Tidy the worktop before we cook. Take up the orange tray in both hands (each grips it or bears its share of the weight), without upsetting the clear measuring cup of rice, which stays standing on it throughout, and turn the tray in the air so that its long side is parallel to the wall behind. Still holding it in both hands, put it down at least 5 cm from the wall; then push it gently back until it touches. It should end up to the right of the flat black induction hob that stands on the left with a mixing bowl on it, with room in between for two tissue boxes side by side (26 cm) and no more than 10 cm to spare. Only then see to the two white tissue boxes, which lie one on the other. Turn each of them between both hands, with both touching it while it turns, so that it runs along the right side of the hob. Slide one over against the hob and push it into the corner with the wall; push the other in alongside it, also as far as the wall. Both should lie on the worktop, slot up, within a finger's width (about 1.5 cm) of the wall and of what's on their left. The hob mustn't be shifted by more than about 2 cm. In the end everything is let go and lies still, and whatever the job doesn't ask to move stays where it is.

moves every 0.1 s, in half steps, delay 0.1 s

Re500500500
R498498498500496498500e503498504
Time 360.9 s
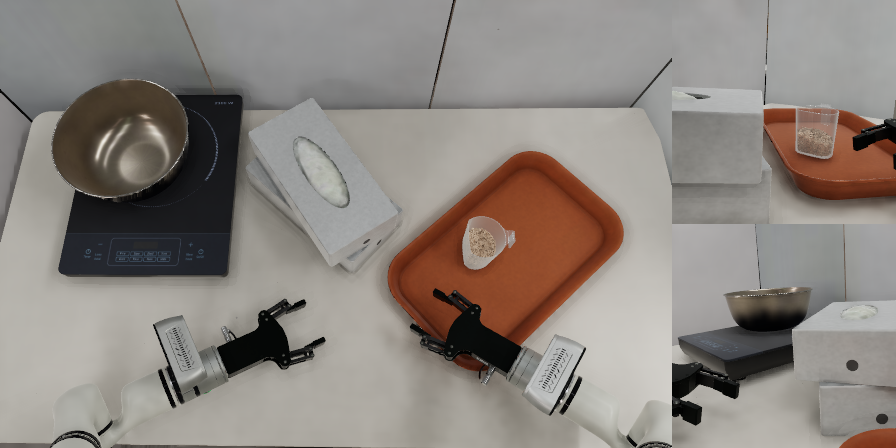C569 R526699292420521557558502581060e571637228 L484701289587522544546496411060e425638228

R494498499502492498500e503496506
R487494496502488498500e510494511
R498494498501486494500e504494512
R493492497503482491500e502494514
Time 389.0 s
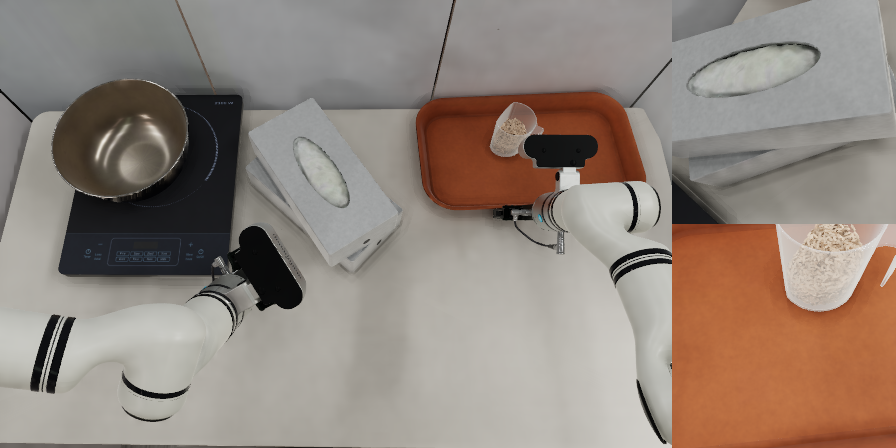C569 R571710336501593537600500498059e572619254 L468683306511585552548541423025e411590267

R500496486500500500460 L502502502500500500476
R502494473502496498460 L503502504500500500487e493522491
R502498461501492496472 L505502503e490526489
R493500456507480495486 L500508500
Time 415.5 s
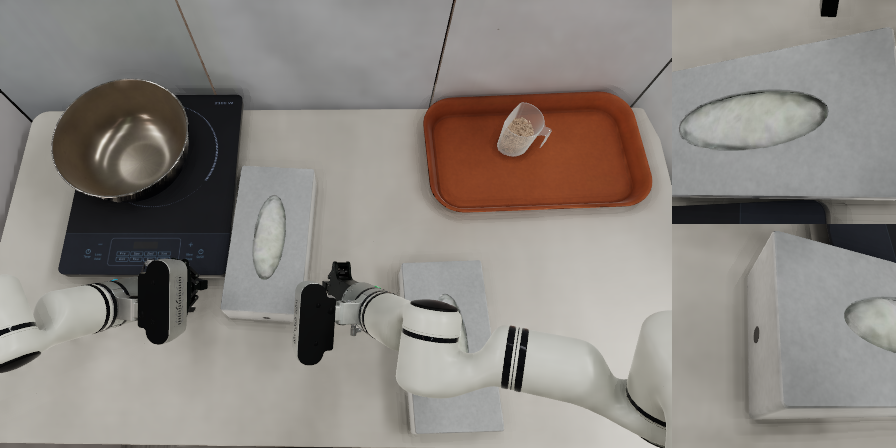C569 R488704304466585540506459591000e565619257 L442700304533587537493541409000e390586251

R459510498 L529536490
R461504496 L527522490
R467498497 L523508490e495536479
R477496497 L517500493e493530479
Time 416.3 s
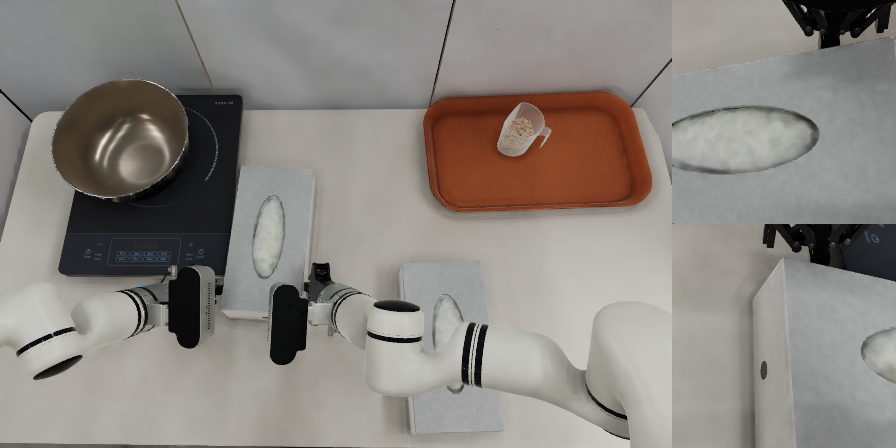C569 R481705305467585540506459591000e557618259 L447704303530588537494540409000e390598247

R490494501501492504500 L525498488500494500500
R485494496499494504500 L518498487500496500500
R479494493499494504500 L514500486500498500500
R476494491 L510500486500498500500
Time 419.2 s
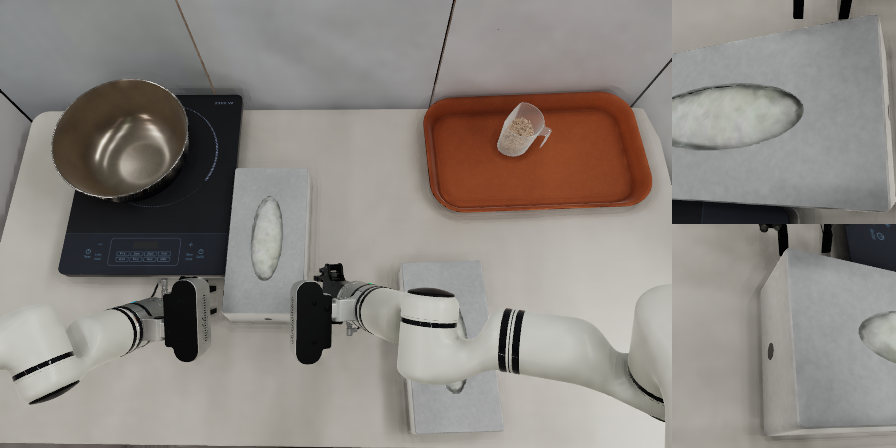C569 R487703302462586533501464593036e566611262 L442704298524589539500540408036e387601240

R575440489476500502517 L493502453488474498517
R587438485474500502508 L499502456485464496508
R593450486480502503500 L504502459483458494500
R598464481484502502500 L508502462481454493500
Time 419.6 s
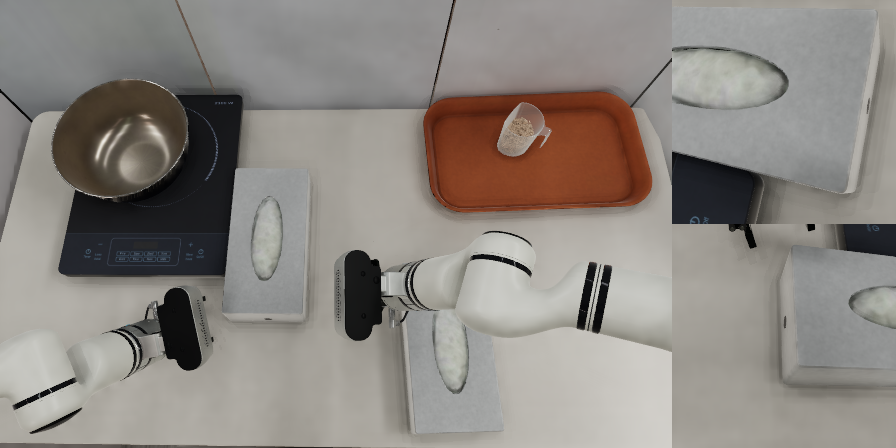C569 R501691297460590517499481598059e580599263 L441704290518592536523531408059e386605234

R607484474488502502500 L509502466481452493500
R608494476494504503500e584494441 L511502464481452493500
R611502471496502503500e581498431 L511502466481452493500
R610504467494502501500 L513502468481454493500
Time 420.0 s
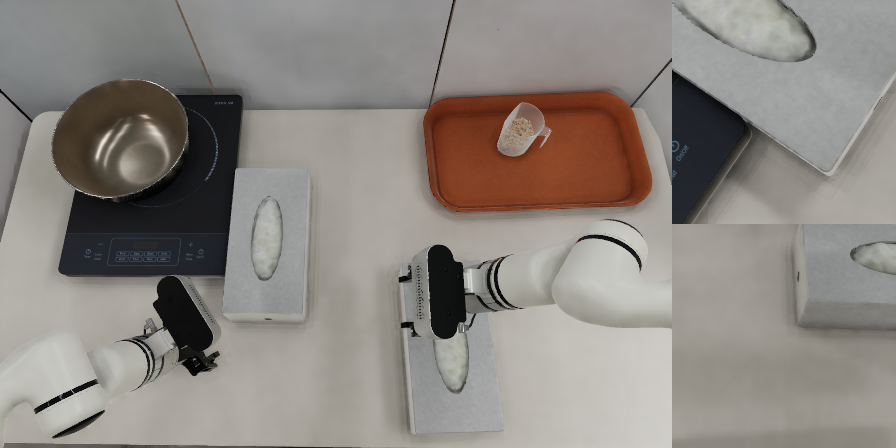C569 R521687292457590511498487599059e597594254 L441705283511595528557517420059e389612233

R610502467494502501500 L522500474485454492500
R606500468496502503500 L534500483491452491500
R606506468496504503500 L548500499497452492500
R604510468496502503500 L557502506501452492500e555546514
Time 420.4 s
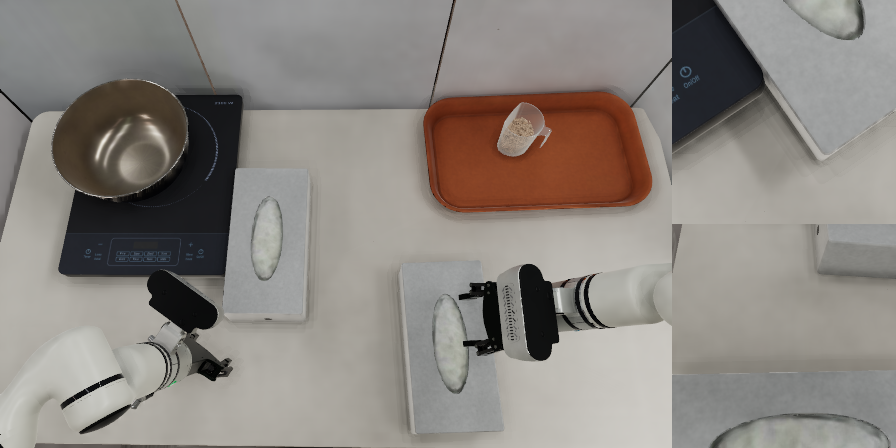C569 R542688285455589509497489599059e609592240 L445705279506597522584507445059e395619233

R583528473505502503500 L569500514505452491500e565548515
R562548479512502502500 L569500518507452493500
R532564485519502503500 L565500516507458493500
R509572495525502504500 L559500513505464493500
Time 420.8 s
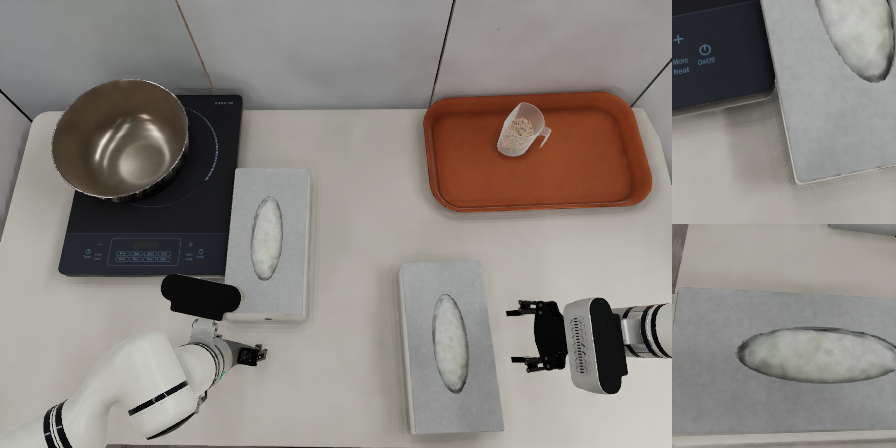C569 R559696281454587517497479598059e614596226 L458706282502596527599503484059e408629235

R497558496519500503500 L542500510503474495500
R493540497510502502500 L531498505503486495500
R492516503507502503500 L515498504502494498500
R496506501e496514488 L504498501e501496508
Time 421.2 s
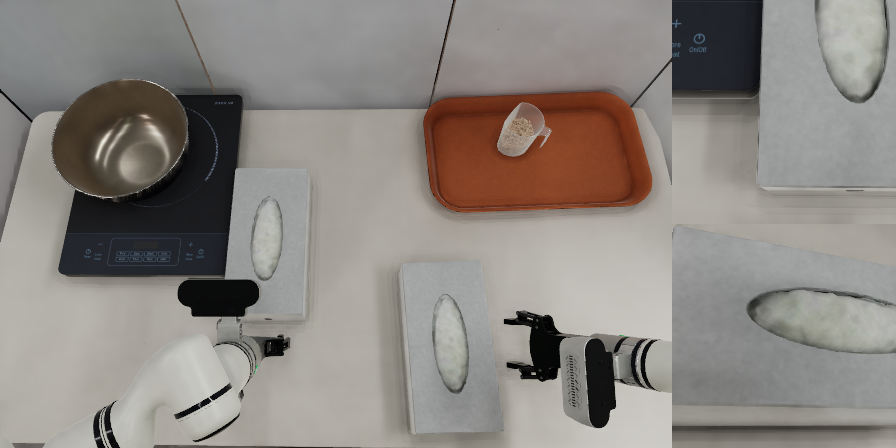C569 R559705280453585525497470595059e613604219 L463706283501596529600500497059e416633235

R499500504
R496502499 L503498504
R496500499 L505498503
L502498502
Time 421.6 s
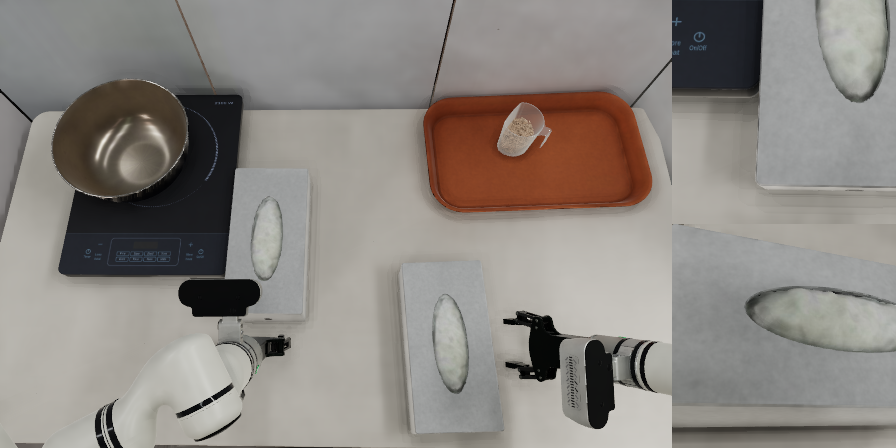C569 R559705281453584526498469595059e612605218 L463706283500596529600500498059e416633236

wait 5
L501502510
L501504518
L500504528
L503506536
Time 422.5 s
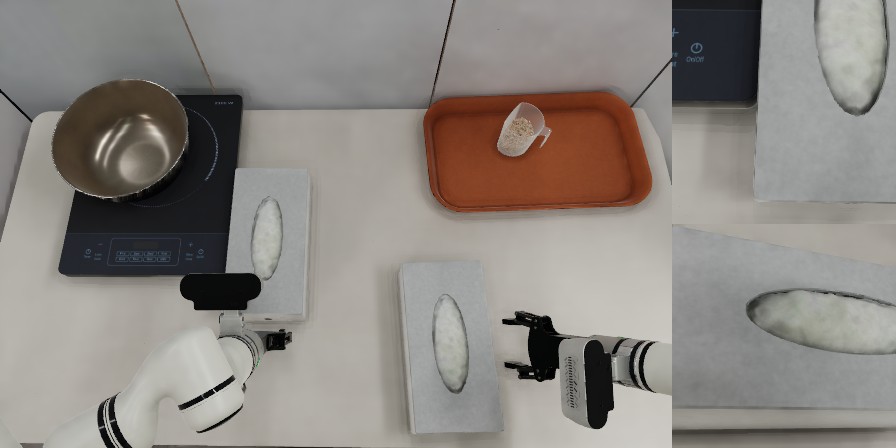C569 R559705281452584526498469595059e612605218 L464706287501596529600500498059e417632238

L503504550504498499500
L504502556508500499500
L502500566512500500500e502482530
L501500571514500500500e503482532
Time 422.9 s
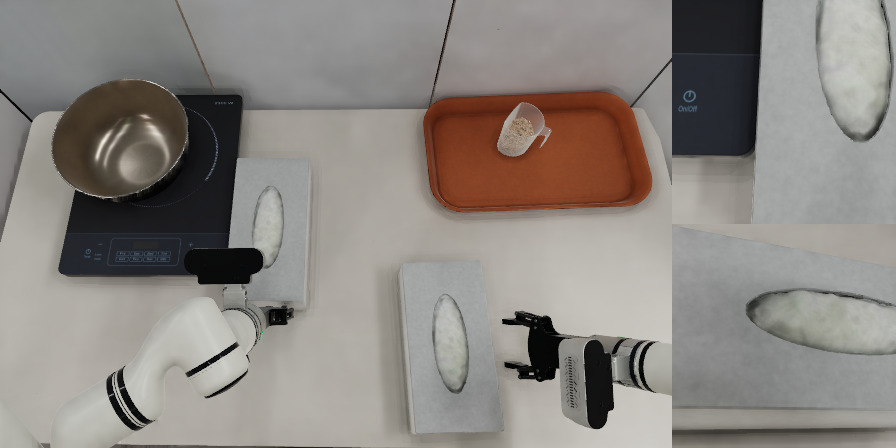C569 R559705281452584526498469595059e612605218 L464707296501594533600500498059e418630242

L497496549510500500500
L497498549508500501500
L500502565512500500500
L501498548510500499500
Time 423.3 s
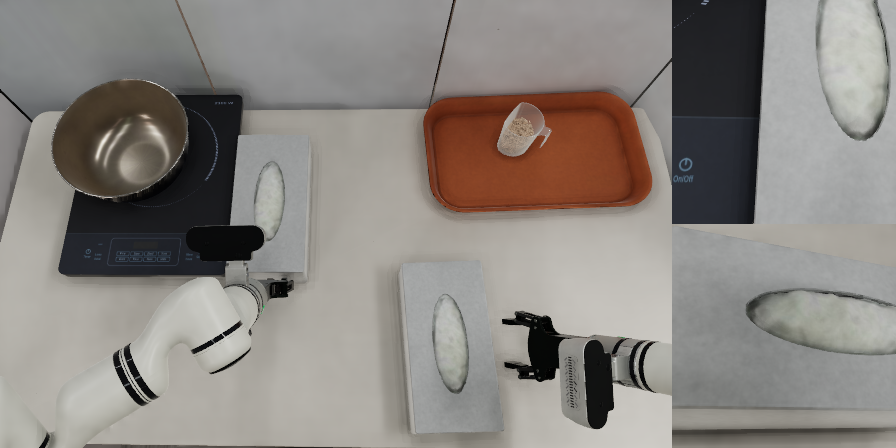C569 R559705281452584526498469595059e612605218 L464707308500592540600500498059e419628246

L503500544508500499500
L500502555510500500500
L503498546510500500500
L505500536508500499500e507488517
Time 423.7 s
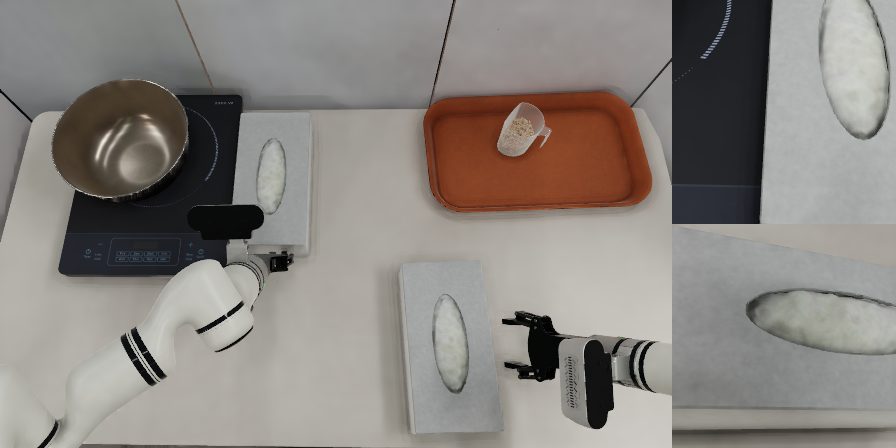C569 R559705281452584526498469595059e612605218 L463707319500588547600500498059e421627249

L503502536506500499500e505486519
L497498535506502501500
L499498520
L498500516
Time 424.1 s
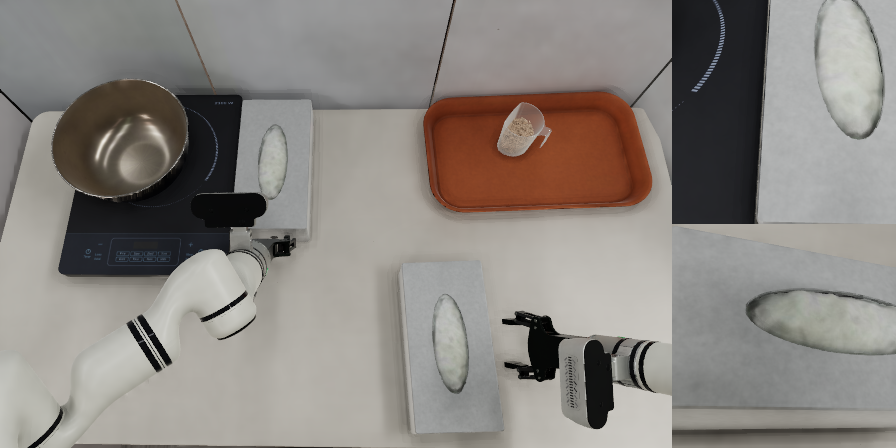C569 R559705281452584526498469595059e612605218 L464707325501586551600500498059e423625251

L499500518504500499500
L500500514
L501502510
L500502510502498502500
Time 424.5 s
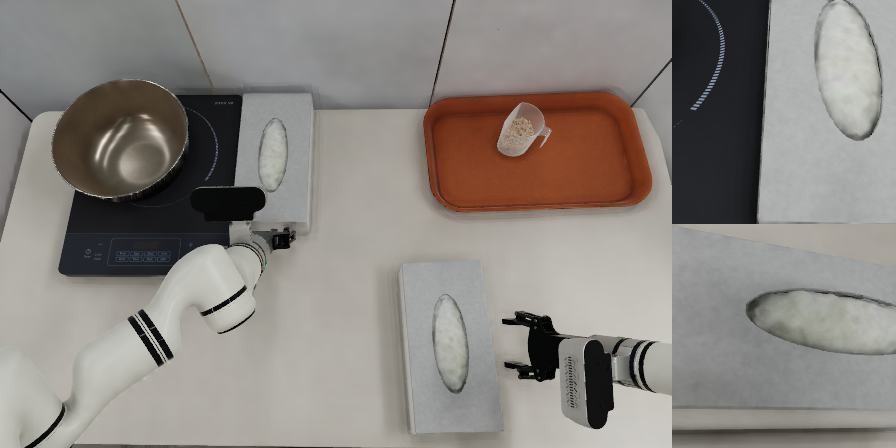C569 R559705281452584526498469595059e612605218 L464707328501585552600500498059e423625252

L502500514
L503500508e500492510
L503500506e497490509
L497500509
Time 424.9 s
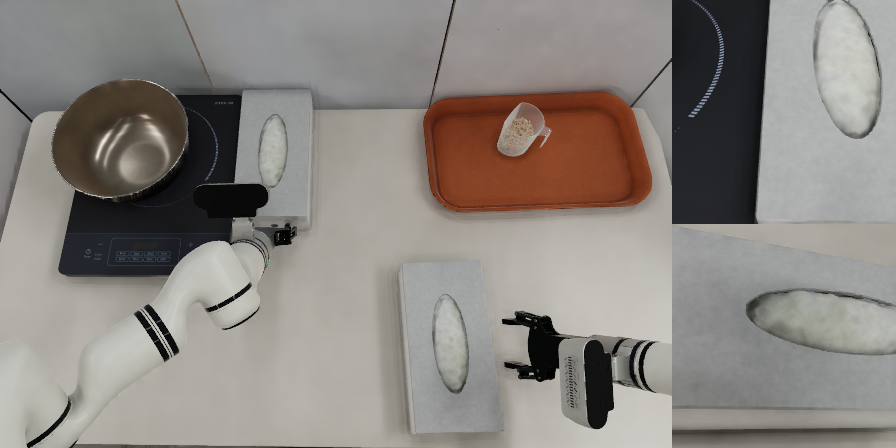C569 R559705281452584526498469595059e612605218 L464707330501585553600500499059e425624253

L497500507
L497498507
L497496507
L497496507
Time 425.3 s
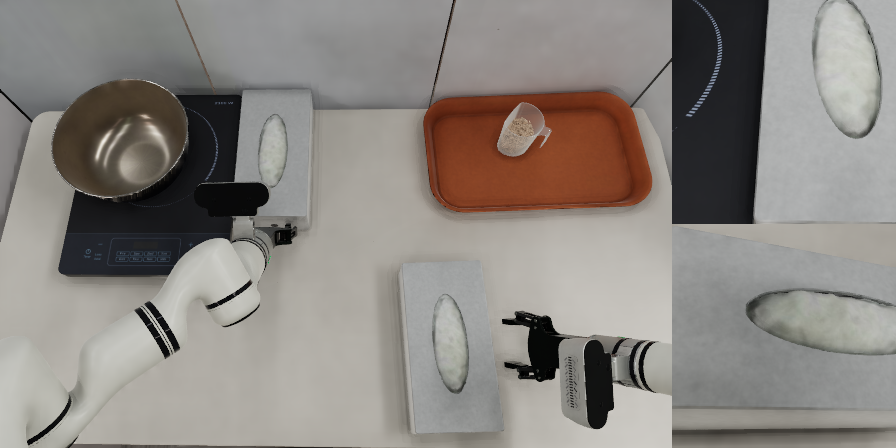C569 R559705281452584526498469595059e612605218 L464708330501585553600500499060e425623254

L497496507
L497498507
L497498507
L497496505
L497496505
L497496507
L497498507
L497498505
L497496505
R496502499 L497494494
R490504500 L497492482
R482506499 L501478464492500499500
R476506502 L498464448482500501500
R474504502 L500448460476500502500
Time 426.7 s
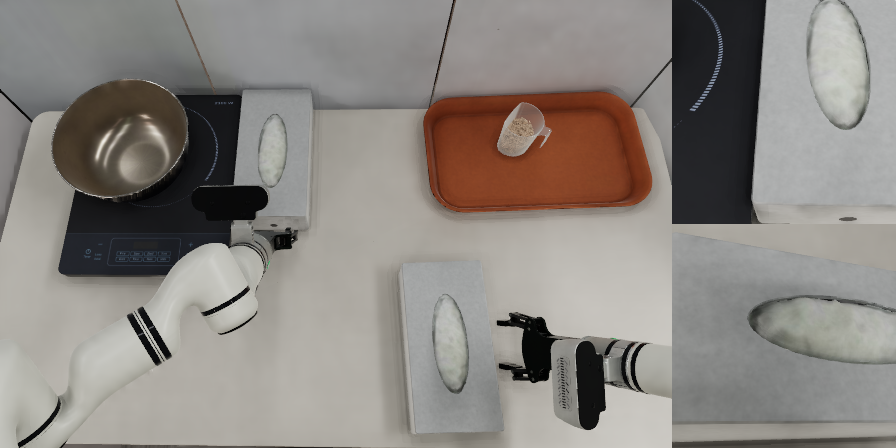C569 R556706280452584526498470595059e612606219 L465703326501586550600500498060e423622254

R474502502 L505440469472500500500
R478502501 L509442476476500500500
R478500501 L510444472474500502500
R474500502 L511442466472500502500
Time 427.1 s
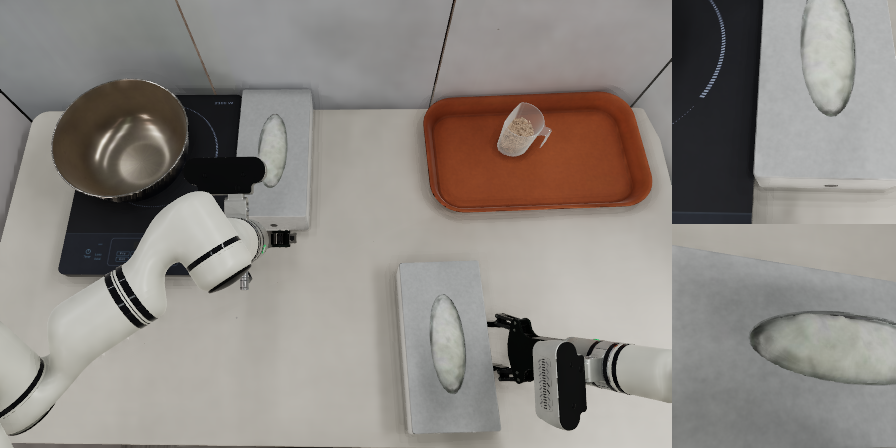C569 R551707280453584526498470595059e611606221 L466691320501594534600500498060e422614261

R476500502 L512450472478500499500
R476498502 L516470457480500501500
R472498502 L521480438482500501500
R472498502502500500500 L525486438484502500500
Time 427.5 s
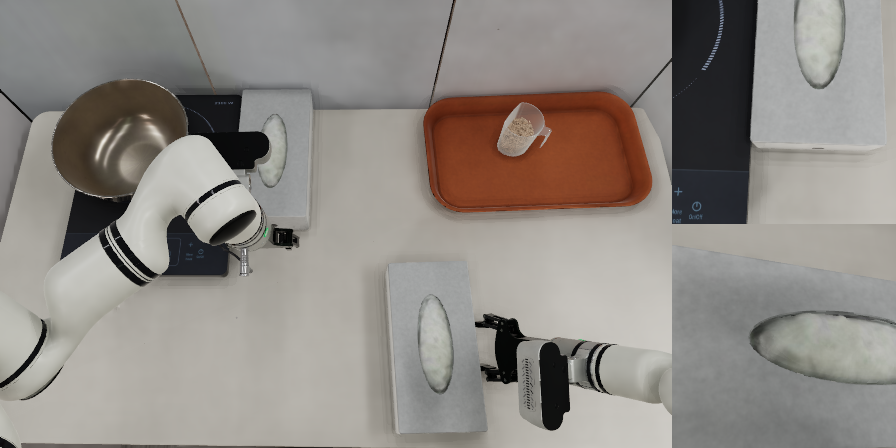C569 R546707280453584526498470595059e610607223 L469682313500598519600500499060e426608266

R474498502 L525494436486502500500
R476500502 L530498429488502500500
R474500500 L531502423488504500500
R482500499 L518504447490502501500e506500501
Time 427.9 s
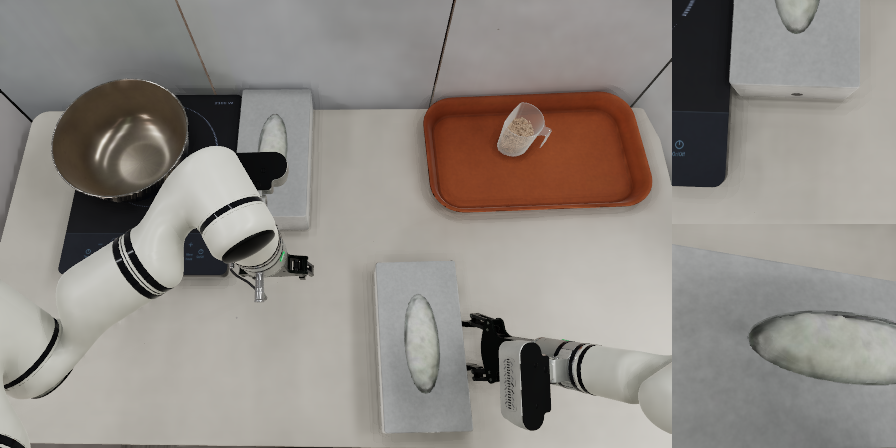C569 R541707281453584527499469595059e609608225 L475680299500599511600500499060e429608266

R482500499500500500500 L516504447490502501500e506500501
R478500499 L523498438490502500500
R472498500 L529500425488502500500
R480500501 L518502447490502501500
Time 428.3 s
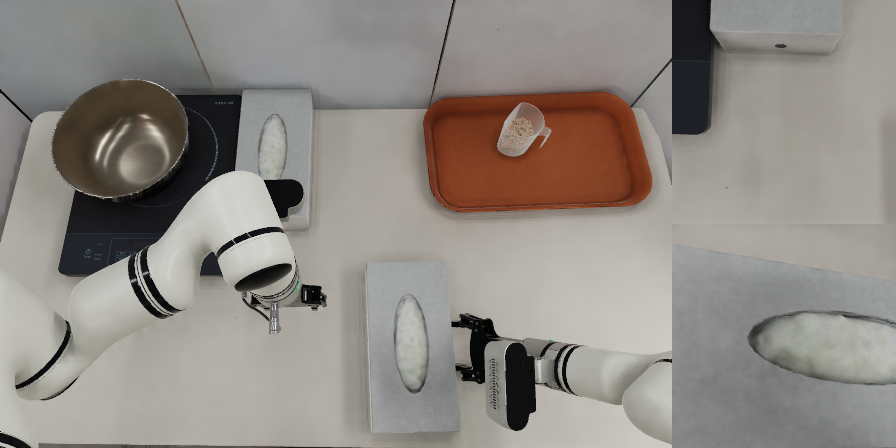C569 R538707280453584527499470595059e608610225 L478680289500600505600500499060e431609266

R482500499 L518502447490504501500
R478500499 L522502434490502500500
R471498498500502502500 L529500423488502500500
R482498499e491518491 L516502447490502501500
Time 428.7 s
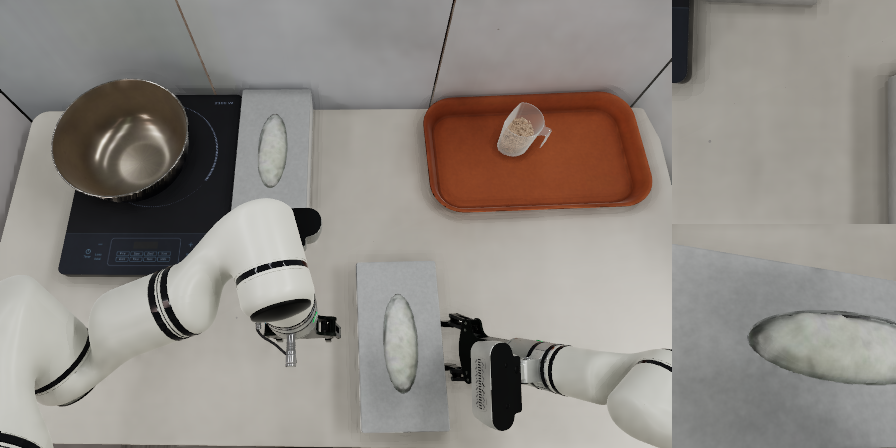C569 R534707281453584527500469595059e606612226 L483680278500600500600500500060e434611266

R481500497 L519500449492504499500e513494504
R479502497 L522500434490502500500e515494504
R471500498 L527498427488504500500
R482500499 L519500449492504501500
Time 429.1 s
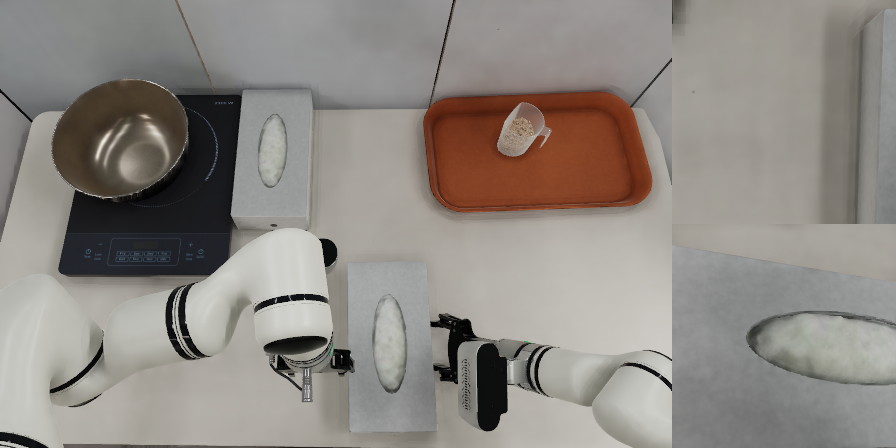C569 R530707281453584527501470595059e604616225 L488680267500600494600500500060e437611265

R480500499 L517504449492502501500
R476500500 L521506436490502501500e519494503
R469498499 L525506425490504500500e523490505
R469498499 L522526442496504501500
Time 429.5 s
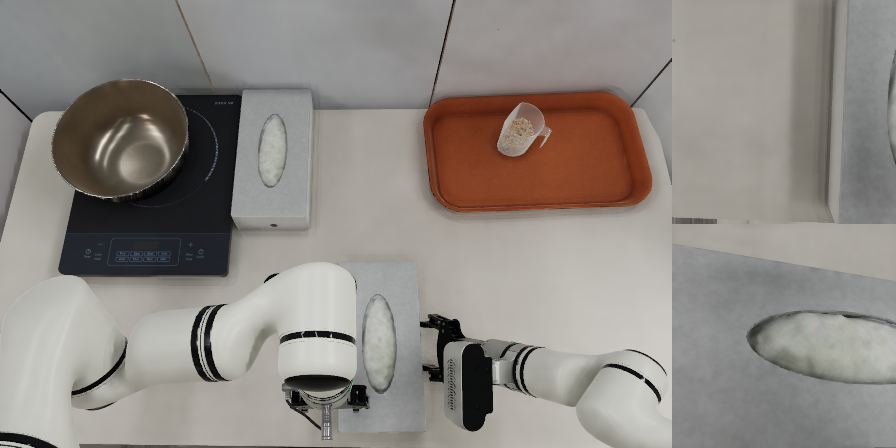C569 R525707280453584527500469595059e601619225 L493681254500599488600500500060e442613264

R469500499500502500500 L517550453502502502500
R472498500 L516550457
R475498498 L511550464502502498500e507508493
R482500499 L506550473504502499500e506500499
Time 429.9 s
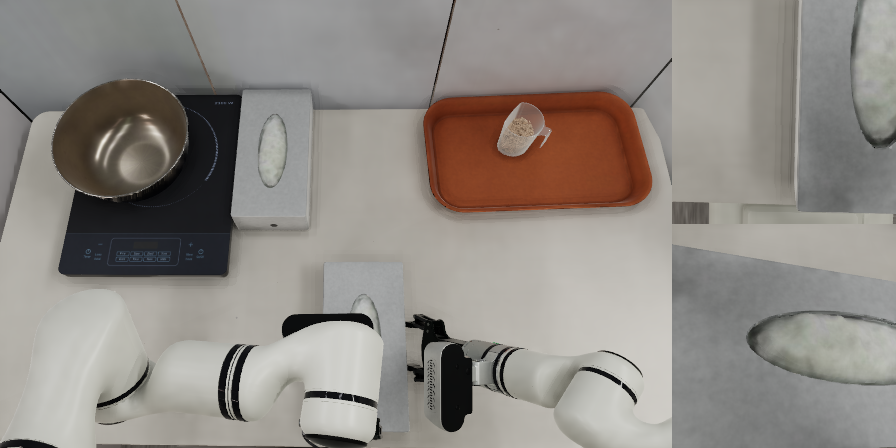C569 R520707280454584528501469595059e598622226 L496690248500600490600500499060e445615262

R484500500 L506540483504502499500
R486498500 L506534483504500499500
R490500500 L503530481
R494500499 L502518486e511488506
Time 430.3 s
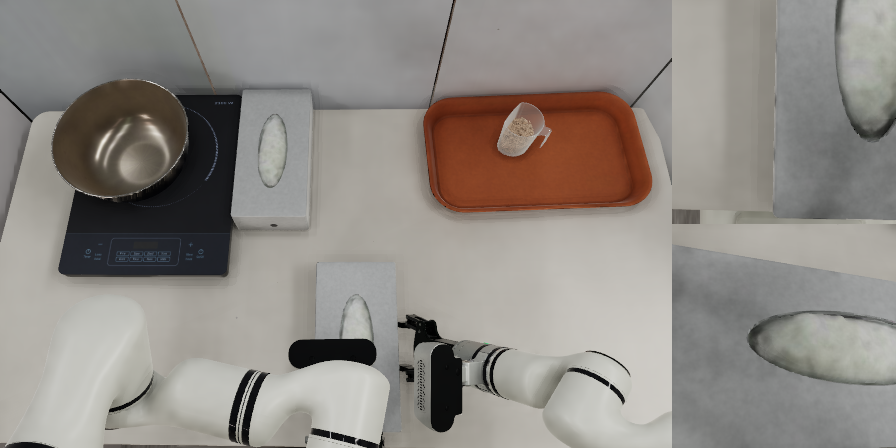C569 R518707280454584528501469595059e596623226 L497698245500600494600499499060e446616262

R494500501 L500514488500502502500e512482512
R496500501 L497514494
R496500501 L499514490
R496500501 L500512490500500500500
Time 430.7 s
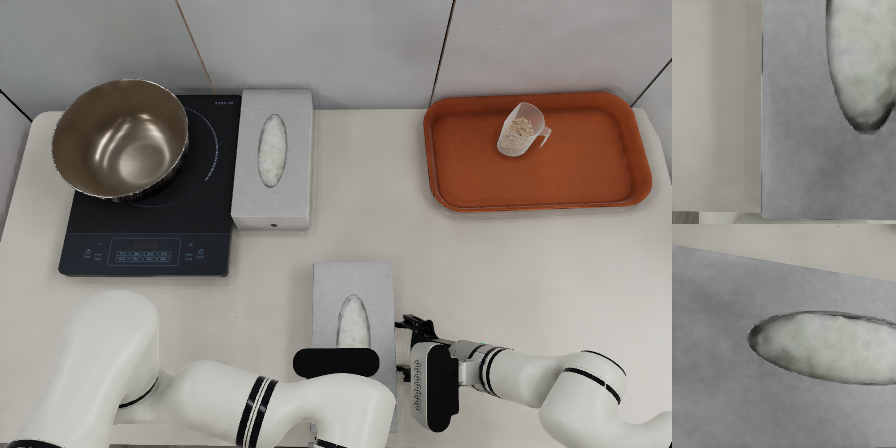C569 R517707280454584528501469595059e596624226 L497701244500600496600500498060e448615263

R496500499e495508493 L500512488e509490507
R496500499e495508493 L498514488e511486508
R495500497 L497510494502500502500
L495506497
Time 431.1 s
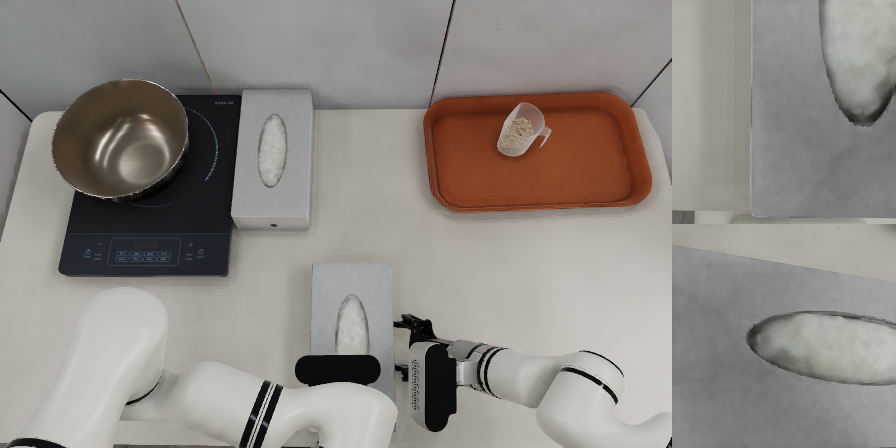C569 R516707280454584528501469595059e595625226 L498704243500600497600500499060e449614263

L499502492
L497500492
L497500494
L495500495
L495500495
L497500494
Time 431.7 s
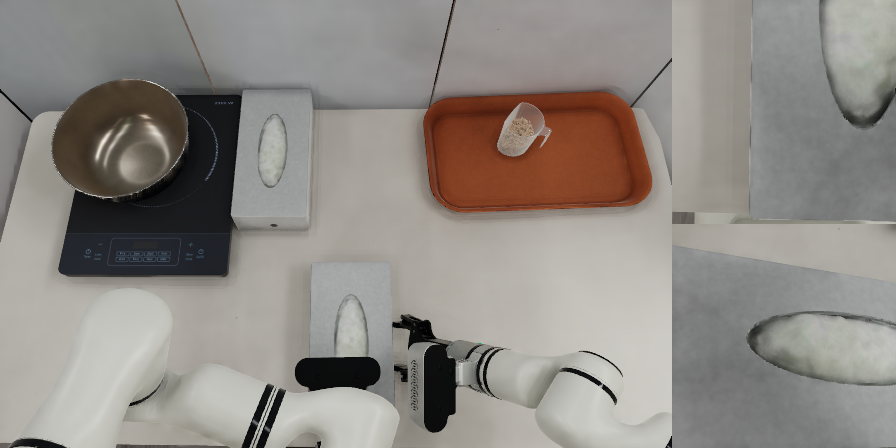C569 R516707280454584528501469595059e595625226 L498704243500600497600500499060e449614263

L497500496
hold
hold
hold
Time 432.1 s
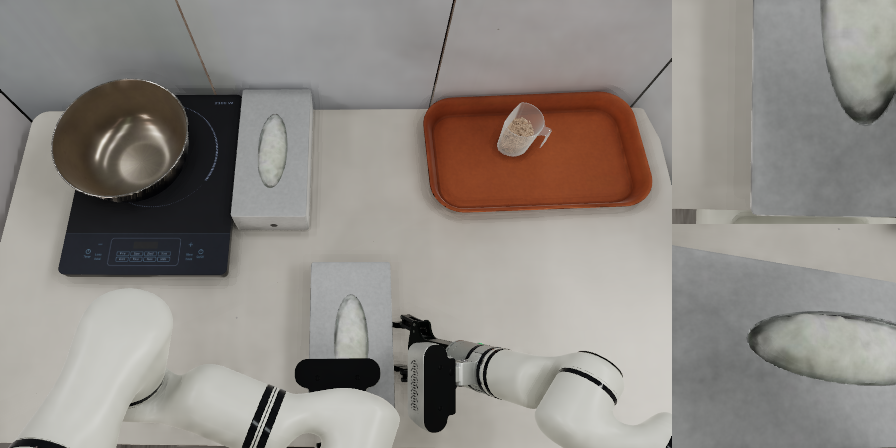C569 R516707280454584528501469595059e595625226 L498704242500600497600500498060e449614263

hold
L500504510
R498500498 L499510522
L502508524
L502504516
R500502514 L502502526e498480514
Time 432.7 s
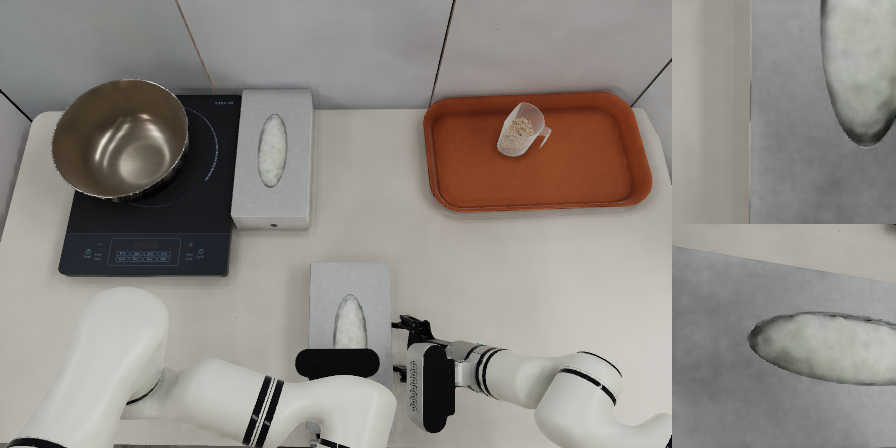C569 R515706280454584528501469595059e595625226 L497706245500600497600500498060e449613263

R500502528 L500502540e497472519
R500498553 L499500561508500499500
R499498563 L500500569514500500500
R499496571 L501500575520498499500
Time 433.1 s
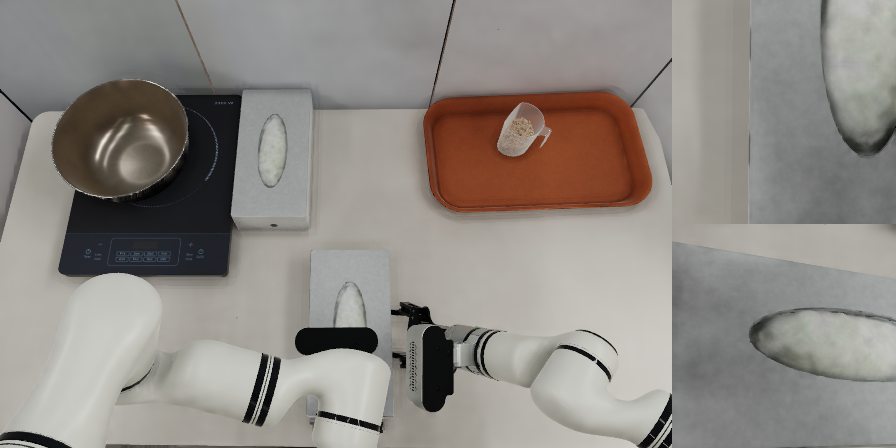C569 R516707287454584527501470595059e593624232 L497706253500600499600500498060e448610266

R499498571 L503500576524500498500
R497496573 L501500577524500500500
R495496572 L501500575524500498500
R492496570e462496540 L499500573520500499500
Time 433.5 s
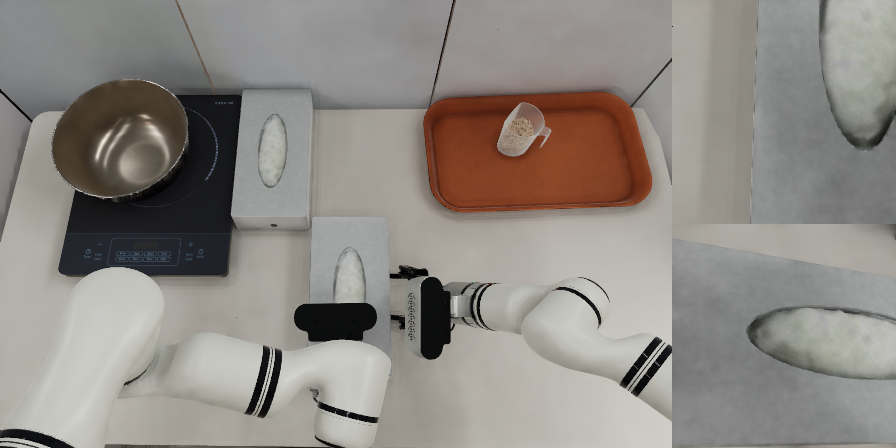C569 R516707304454584527501470595059e587621243 L497707270500599517600500498060e449608267

R488498571e457496539 L497498573514500500500
R487502565 L495498578514500500500
R488498567 L496498580516500500500
R490498542 L500498551510500499500
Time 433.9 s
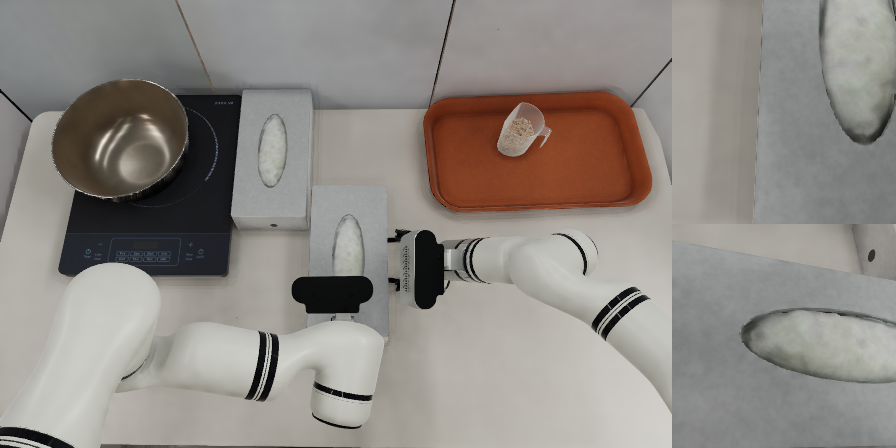C569 R515707319454584528501469595059e579619251 L496707284500596526600500498060e448607267

R491500524 L502498550510500499500
R498502525 L504500566512500498500
R497500523 L503498558512498500500
R497500509 L504498554510500500500
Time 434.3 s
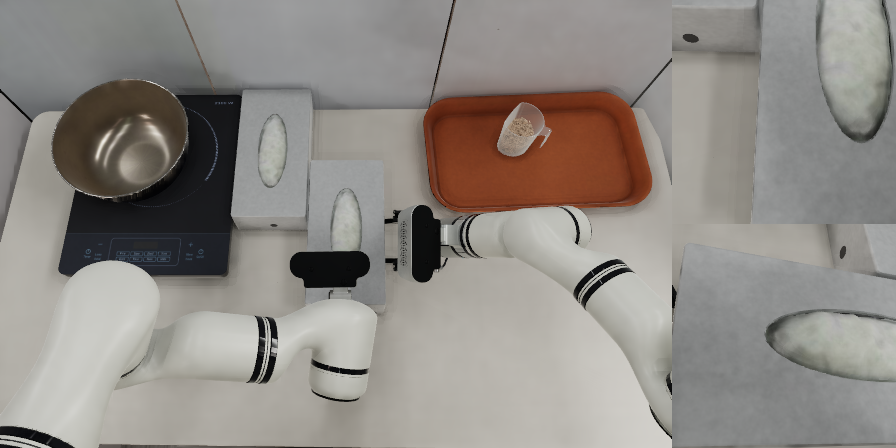C569 R515707324454584528502469595059e573618255 L496707294500595532600500498060e448606267

R501500504 L508500564512502498500
R503500504 L502498556512500498500e501510496
L504498554510500500500
L503502562512498500500
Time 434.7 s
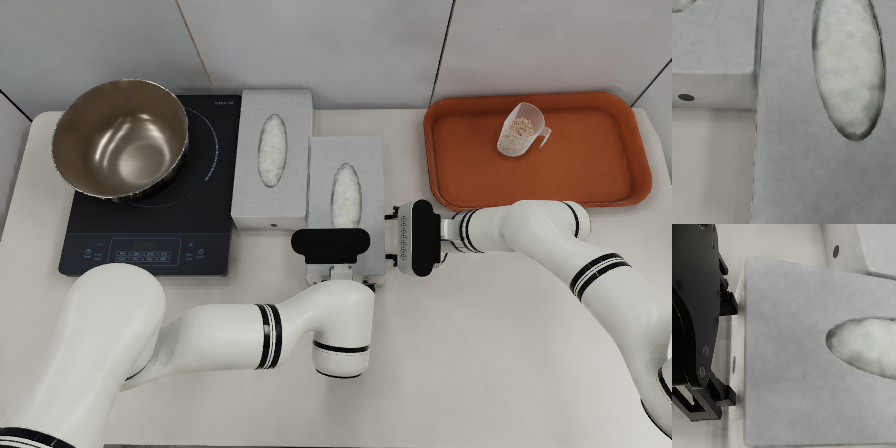C569 R515707325454584528502469595059e572617256 L496707306501592539600500498060e449607267

L504498552510500499500
L507498547510502499500
L506498554510500499500
L504498552510500500500
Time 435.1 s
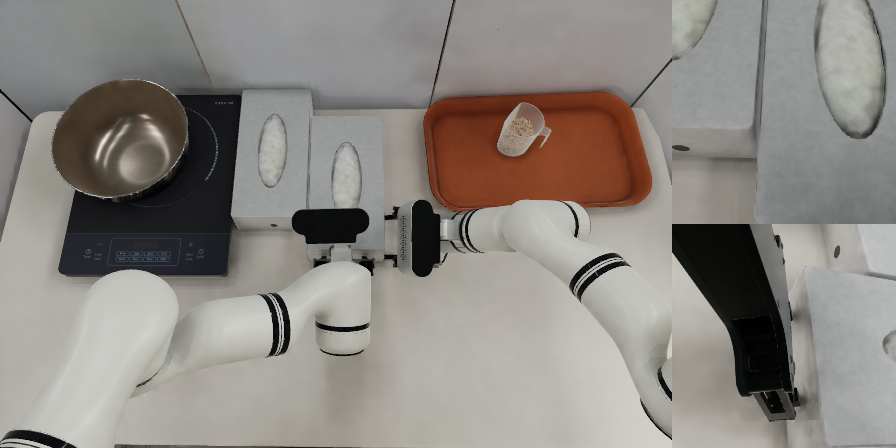C569 R515707325454584528501469595059e572617257 L496707318500588547600500498060e452608266

L506498527506500499500
L507498521504502499500
L506498527506502499500
L504498528506500499500
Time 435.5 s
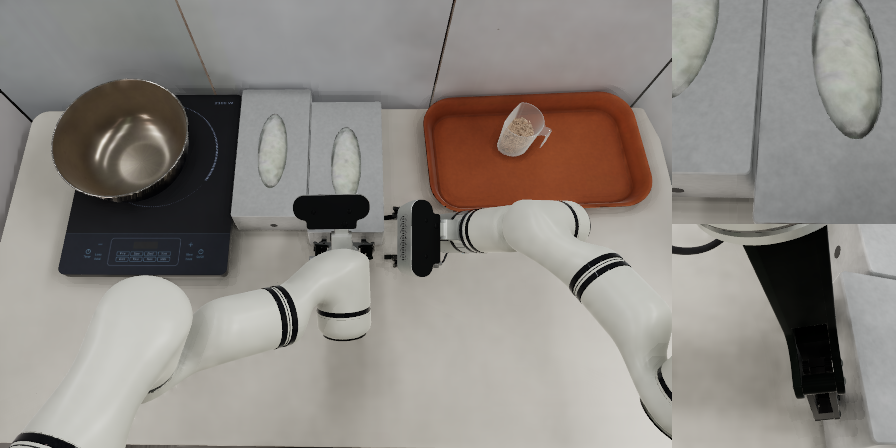C569 R515707325454584528501469595059e572617257 L496707324500587549600501498060e454608265

L505498519
L506498511
L506498511504500497500
L506498513
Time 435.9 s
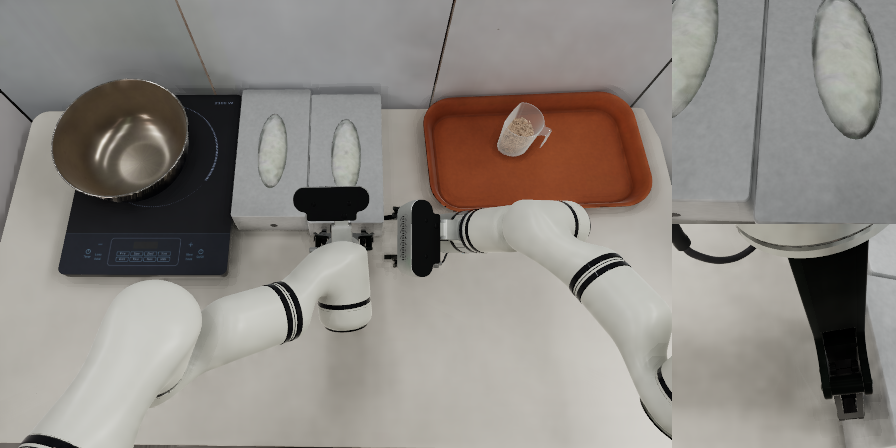C569 R515707325454584528501469595059e572617257 L496707327501586551600500498060e456609264

L502500514
L502500512502500500500
L503498510
L505498509504500499500
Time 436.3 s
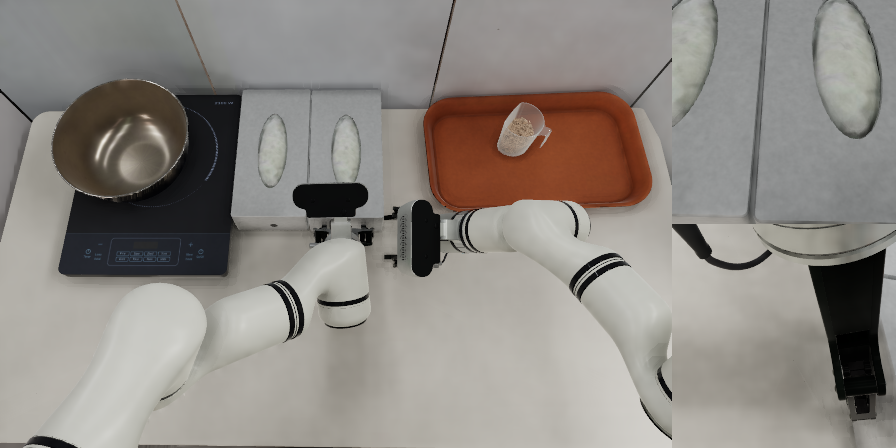C569 R515707325454584528501469595059e572617257 L496707329501585552600500498060e457609264

L505496507
L503496508
L501494508
L501494508
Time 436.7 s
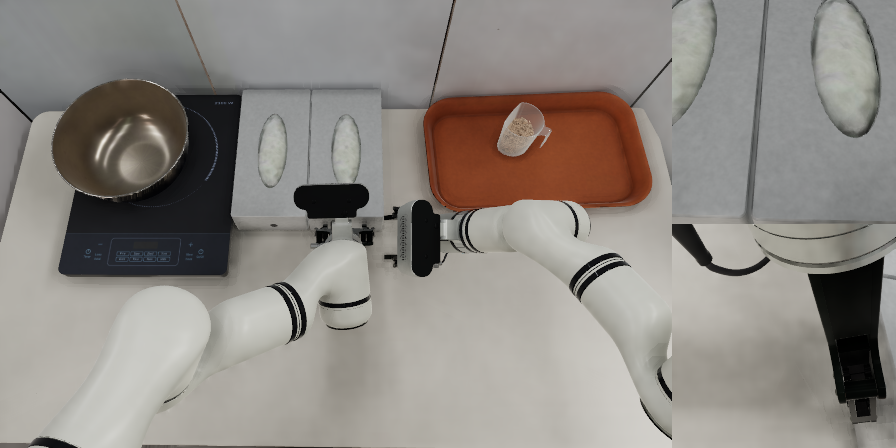C569 R515707325454584528501469595059e572617257 L497708329501585553600500499060e457610263

L501494508
L501494508
L501496508
L501496506
L501496506
L501496506
L501496506
L499496506
L499496506
R506498497 L500494500
R511498492 L499494492
R530494481 L490492473
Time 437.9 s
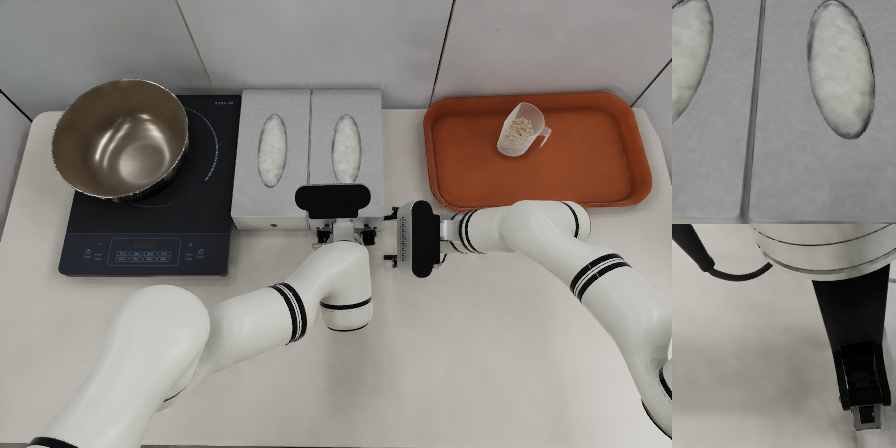C569 R515706324453584528501469595059e573617256 L498707329501584554600499498060e456609264

R544490471 L483492452
R557486463 L471488444
R560482457 L461484443
R549484464 L463488457e452510503
